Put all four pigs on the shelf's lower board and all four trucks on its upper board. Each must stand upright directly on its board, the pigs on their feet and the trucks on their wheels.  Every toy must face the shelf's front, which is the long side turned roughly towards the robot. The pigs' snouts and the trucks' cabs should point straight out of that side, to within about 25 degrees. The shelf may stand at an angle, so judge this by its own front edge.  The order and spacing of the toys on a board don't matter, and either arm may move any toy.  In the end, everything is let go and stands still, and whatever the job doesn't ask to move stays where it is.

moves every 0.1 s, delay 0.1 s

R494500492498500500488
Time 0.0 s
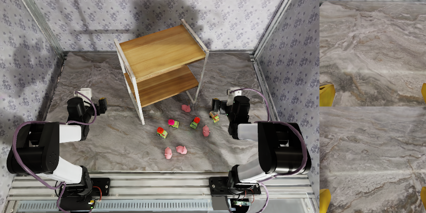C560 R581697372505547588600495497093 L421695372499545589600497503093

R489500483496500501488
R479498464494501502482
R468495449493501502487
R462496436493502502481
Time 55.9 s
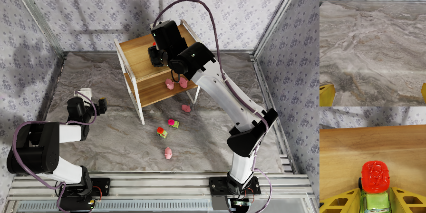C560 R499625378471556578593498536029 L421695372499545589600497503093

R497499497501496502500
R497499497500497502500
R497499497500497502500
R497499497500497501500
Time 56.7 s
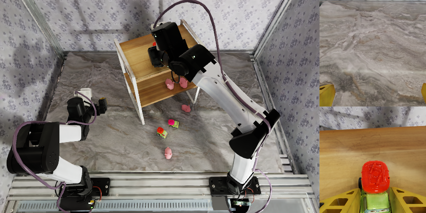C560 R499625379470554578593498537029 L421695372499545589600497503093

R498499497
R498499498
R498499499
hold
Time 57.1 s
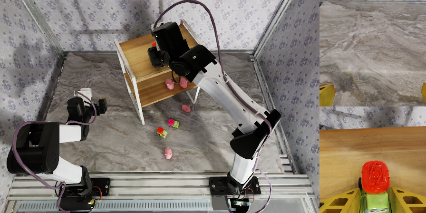C560 R499625378469554578592499538029 L421695372499545589600497503093

hold
R500499500500500501518
R500499500500500501518
R501497501501501501511
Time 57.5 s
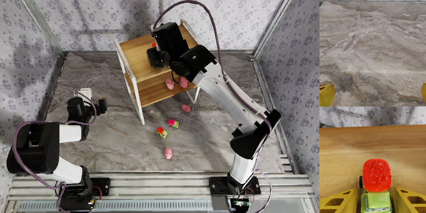C560 R498626377468556576592499540046 L421695372499545589600497503093

R501493502
R501493502
R501493502
R505491492
R509488482
R519483462
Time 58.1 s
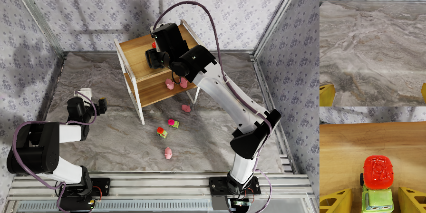C560 R499626377468556576592499540046 L421695372499545589600497503093

R525478446
R526474440502500502500
R527473444503498502500
R524484459502491502506
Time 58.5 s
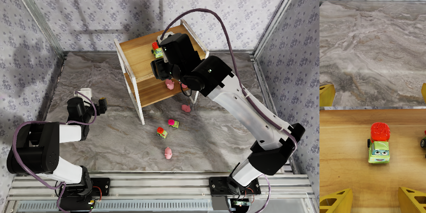C560 R504622361465556575590499543046 L421695372499545589600497503093

R519497469501483500506
R514518475499473498505
R511530479499465499500
R510547482500461500500
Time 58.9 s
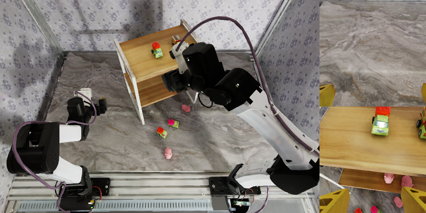C560 R513624350455558567583499556053 L421695372499545589600497503093

R504553484501458502500
R500558486504459504500
R497558490506461505500
R497558492508464507500
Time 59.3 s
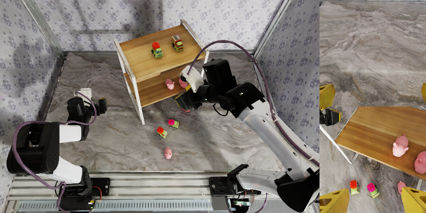C560 R522654345439568540559505581053 L421695372499545589600497503093

R498555495510467508500
R499556499511470509500
R500560502511473509500
R499556504510477508500
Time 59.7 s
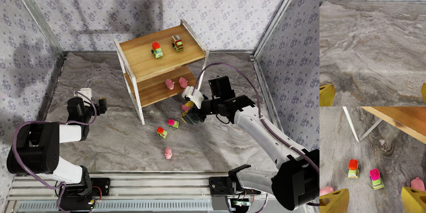C560 R526675342430567525539507592053 L421695372499545589600497503093

R498547504510480508500
R496530506511484508500
R496521506510487508500
R496509505508491507500
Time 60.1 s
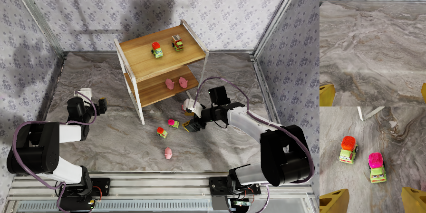C560 R527694342424564514523505597053 L421695372499545589600497503093

R495501504506493506500
R495497502504495505500
R496498501502497505500
R497499500501497504500
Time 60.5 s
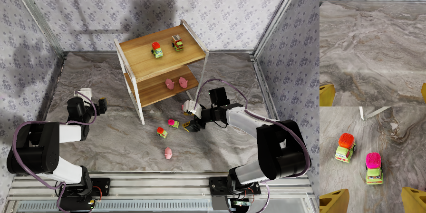C560 R527694343423562514519501598053 L421695372499545589600497503093

R497499500500498504500
R498500499499498503500
R498500499
hold
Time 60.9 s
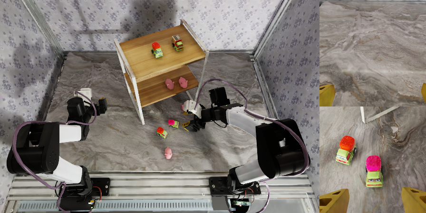C560 R526694343421559513517501599053 L421695372499545589600497503093

hold
hold
hold
hold
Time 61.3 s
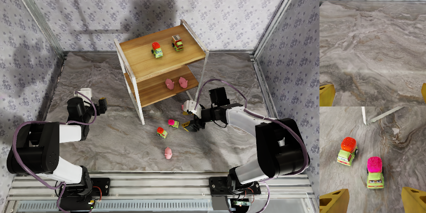C560 R526694343420559513516501599053 L421695372499545589600497503093

R495509501
R490517503500499500500
R485524503
R483524503
R485515503
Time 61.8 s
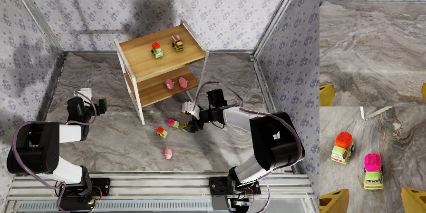C560 R524700343420558511515502599053 L421695372499545589600497503093

R487511505
R489510506
R490511504
R492512503
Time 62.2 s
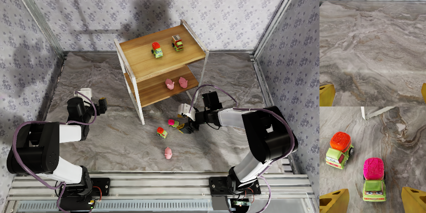C560 R520704344418557510514502599053 L421695372499545589600497503093

R493511503500502497500
R493511503500501497500
R494509502500501497500
R494508502501502497500
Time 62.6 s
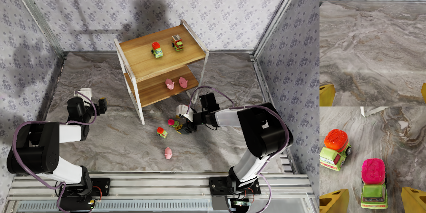C560 R519706344419557510514502599053 L421695372499545589600497503093

R493507503501502498500
R493509503501502498500
R496509501500502497500
R497506501500502497500
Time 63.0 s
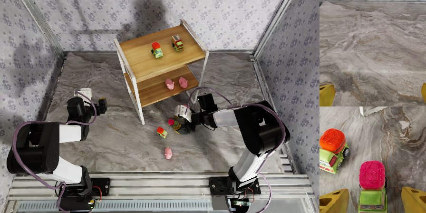C560 R517708345418557510513501599053 L421695372499545589600497503093

R498504501500502497500
R498503500500502497500
R498504500500502497500
R498504500500502497500
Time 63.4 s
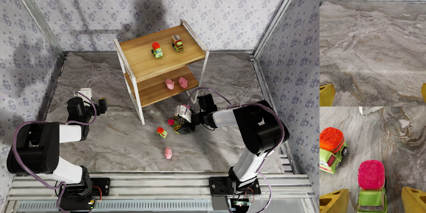C560 R517708345419557511514501599053 L421695372499545589600497503093

R499503500
hold
hold
hold
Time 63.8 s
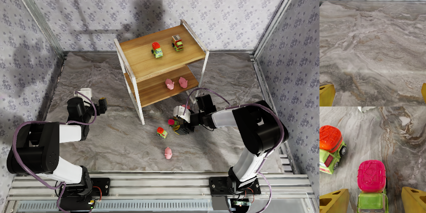C560 R517709345420559512515501599053 L421695372499545589600497503093

hold
hold
hold
R499499500500499501495
R499499500500499501495
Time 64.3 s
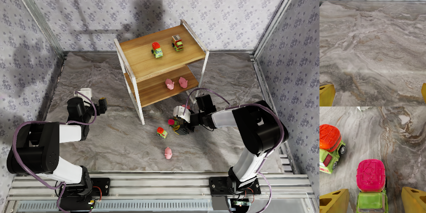C560 R517710345420559512516501599053 L421695372499545589600497503093

R499499500500499501493
R499499500500499501493
R499499500500499501493
R499499500500499501493
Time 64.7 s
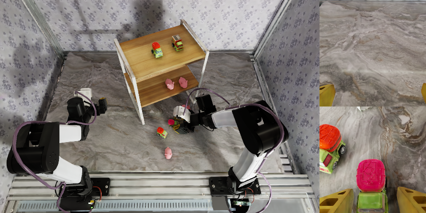C560 R517710345420559512516501599043 L421695372499545589600497503093

R499499500500500501493
R499499500500500501493
R499499500500500501493
R500499499500499501493
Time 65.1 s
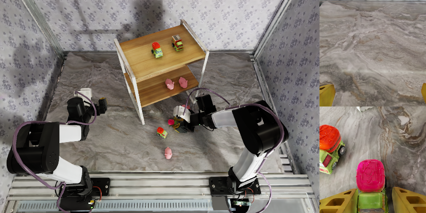C560 R517709345420559512516500599033 L421695372499545589600497503093

R500500499499500500493
R500500499499500500493
R500500500499500500495
R500500499500500500495
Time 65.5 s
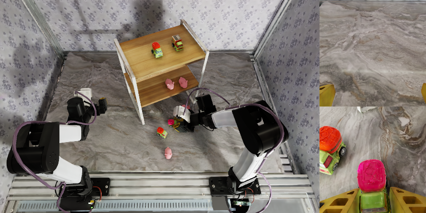C560 R517709345420559512515501599029 L421695372499545589600497503093

R501489499500500500506
R503478499
R504456499500503500500
R505434501501505500500
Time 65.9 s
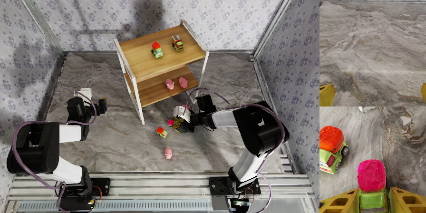C560 R517708344420559511515502599028 L421695372499545589600497503093

R506419504501510501500
R508419503499514500500
R512426499496517498500
R513431498494519497500
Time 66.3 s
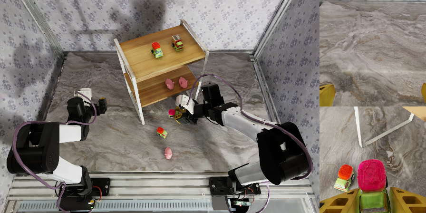C560 R517683346418554520521497598029 L421695372499545589600497503093

R513430498494521497500
R512429497494521497500
R513428498495523497500
R515428498496523497500
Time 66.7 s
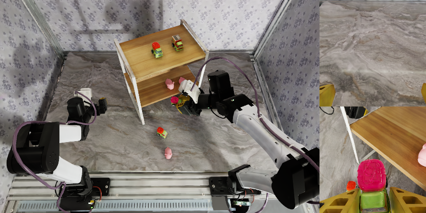C560 R518659346422554531536499593029 L421695372499545589600497503093

R516429498496525498500
R518429497497526498500
R518431498498528498500
R519432500498531498500
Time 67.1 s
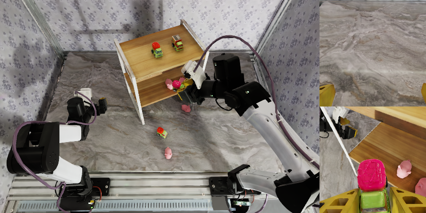C560 R518636347428553544552500585029 L421695372499545589600497503093

R518446505497533497500
R518461512496535496500
R517481516494536495500
R518488519494537494500
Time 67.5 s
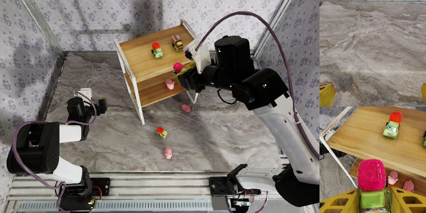C560 R517615347441554560572502569029 L421695372499545589600497503093

R517493524495536494500
R515494529497534495500
R512498536499526496500
R507500540501519497500
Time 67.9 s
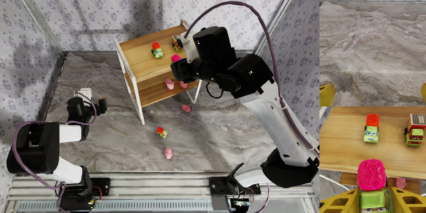C560 R515616355460561568587503549029 L421695372499545589600497503093

R504498541503514497500
R503496540504511498500
R505494539505509499500
R507493533505508500500
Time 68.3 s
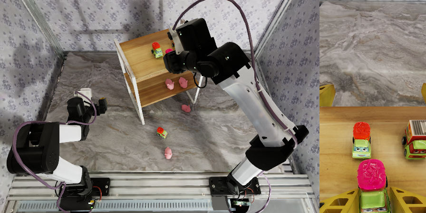C560 R511620366465564569590502544029 L421695372499545589600497503093

R507495526506507500500
R506495520507506501500
R505493517507505501500
R506496516507505501500
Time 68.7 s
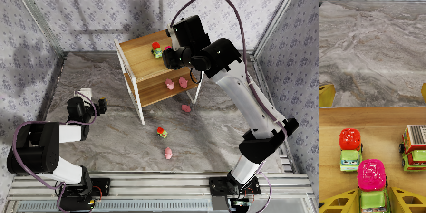C560 R511623370466564569590501543029 L421695372499545589600497503093

R508496514507505501500
R508499513506505500500
R509493511507505501500
R512494508506505500500
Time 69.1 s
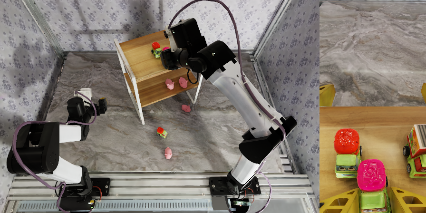C560 R509626373466563570590502543029 L421695372499545589600497503093

R513497506505504499500
R515499504504504499500
R515499502503504498500
R516498502502505497500
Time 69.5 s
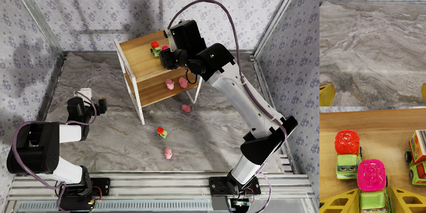C560 R508626374465560572590503543029 L421695372499545589600497503093

R516498503502505497500
R516498502502505497500
R516498502502505497500
R516498502502505497500
R515498502501504497500
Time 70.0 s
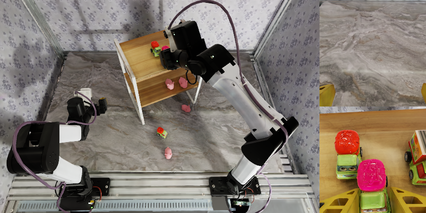C560 R508626374464560572591503542029 L421695372499545589600497503093

R514499502501504497500
R510499500501503497500
R506499498
R503499498
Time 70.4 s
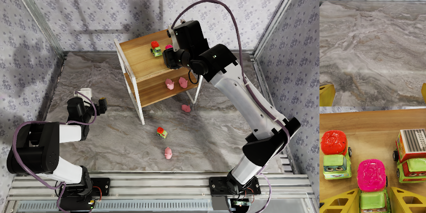C560 R512626375469560574592500539029 L421695372499545589600497503093

R501499498
R500499498
R499499498
R499499498
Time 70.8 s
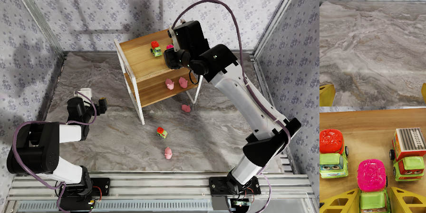C560 R512626375469560574592499538029 L421695372499545589600497503093

R499499499
R498499499
R498499499
R498498499
R499498499
R499498500
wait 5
R499498500
R498499501
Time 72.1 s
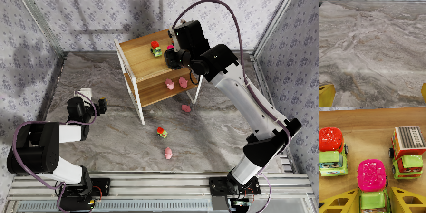C560 R513626375470560574592499539029 L421695372499545589600497503093

R498499501
R498498501
R498499501
R498498501501500501519
R498499501501500501519
R499499501501500501511
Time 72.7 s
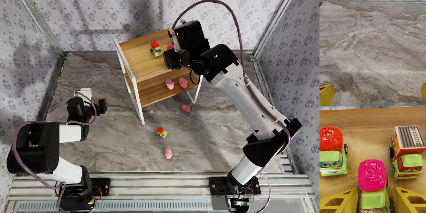C560 R513626374470561574592499539041 L421695372499545589600497503093

R499499502
R499498502
R499499501
R503495492
R507491482
R516484464
R522478448501502501500
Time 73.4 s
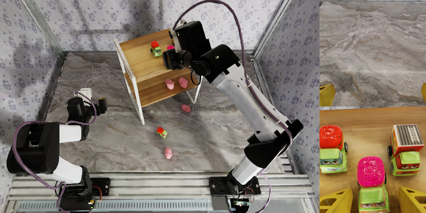C560 R514625373469560574592499539046 L421695372499545589600497503093

R522483444502507501500
R522491450503513501500
R517516455502518499506
R513535458501521498506
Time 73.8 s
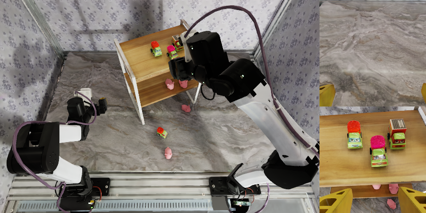C560 R518616355468554578593501537048 L421695372499545589600497503093

R508553455502521498505
R505557455504520500500
R503558457506519502500
R500555460508518505500
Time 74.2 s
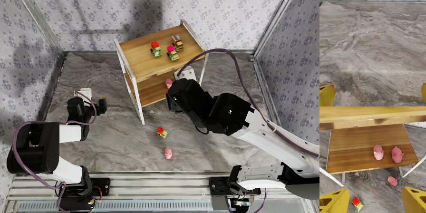C560 R517635336479558579596495529054 L421695372499545589600497503093

R499556463509517507500
R499558464509516507500
R498560465510515507500
R496564466510514506500
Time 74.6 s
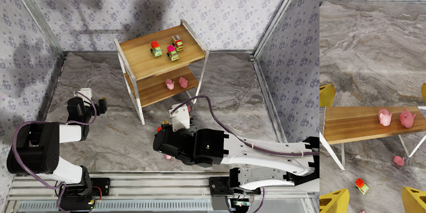C560 R514658319485555582598496520054 L421695372499545589600497503093

R497569467510513504500
R498568468510512504500
R501558472510511505500
R502550476510509505500
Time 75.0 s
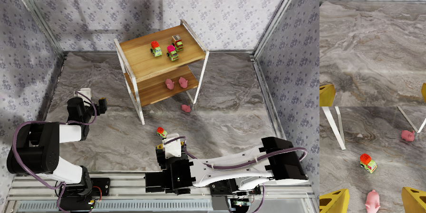C560 R510679307490553584599496514054 L421695372499545589600497503093

R505536485510507504500
R507526491510506502500
R509513498509504500500
R509504502508502498500
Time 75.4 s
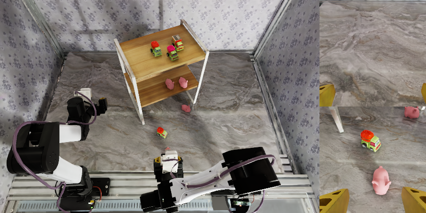C560 R508693300493551586600502507054 L421695372499545589600497503093

R509497504508500497500
R509496505508499495500
R509497505508499494500
R509497505508499494500
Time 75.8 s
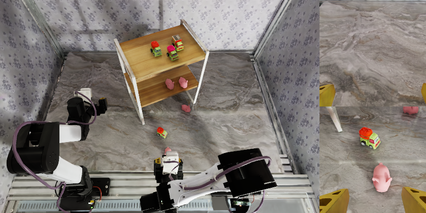C560 R508694300493550586600505505054 L421695372499545589600497503093

R509498504507498493500
R510499504506499492500
R508498503504499493500
R506499502502500495500
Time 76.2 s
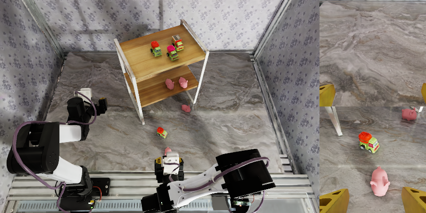C560 R509693300494546589600502506054 L421695372499545589600497503093

R503499501
hold
hold
hold
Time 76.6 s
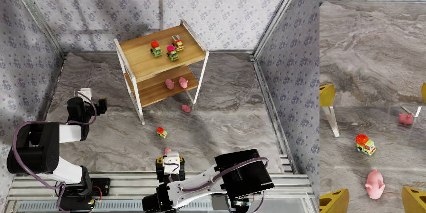C560 R510693301495544589600499506054 L421695372499545589600497503093

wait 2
R499509504
R499517509500502501500
R498524514
R495527516499502503500
R492519514499502505500
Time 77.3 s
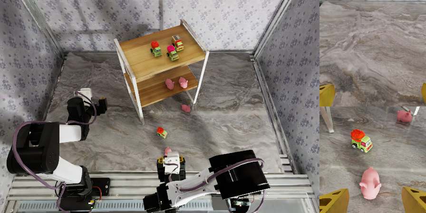C560 R512699303498544590600494505054 L421695372499545589600497503093

R489515511499501506500
R489514510500500506500
R491511509500500505500
R492511509500500504500
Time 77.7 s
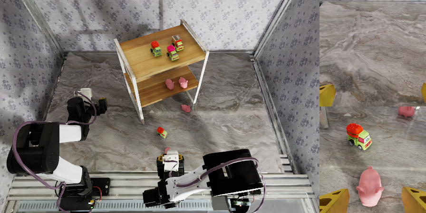C560 R512703306498545589600495504054 L421695372499545589600497503093

R491509509500500505500
R493508508500500504500
R494508508500500504500
R493508508500500505500
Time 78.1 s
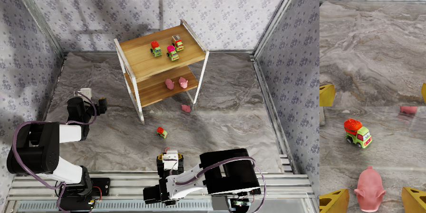C560 R511705307498545589600495504054 L421695372499545589600497503093

R493507507500500505500
R493507508500500505500
R492507508500500505500
R493506507500501504500
